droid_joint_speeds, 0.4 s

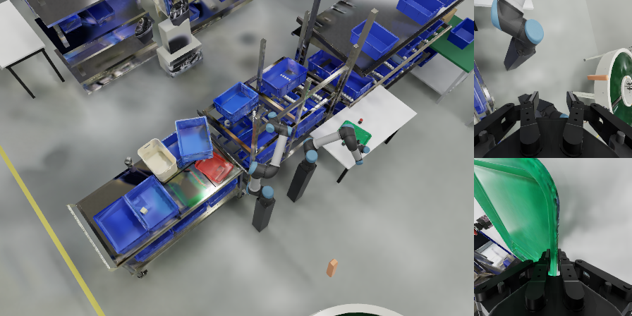R joints -308 -38 100 -140 -46 27, -115 -948 439, 64 -31 -71, -16 84 -52, 11. L joints -239 -88 59 -45 -123 53, 205 -41 1100, -59 -8 -81, -78 31 54, 47. Camera -705 1328 3835, 34 -30 -89, -65 -76 1

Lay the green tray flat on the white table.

[-0.01, 0.04, 0.00, -0.03, 0.00, -0.01, 0.96, 0.00, 0.00, 0.00, 0.00, 0.00, 0.00, 0.45]
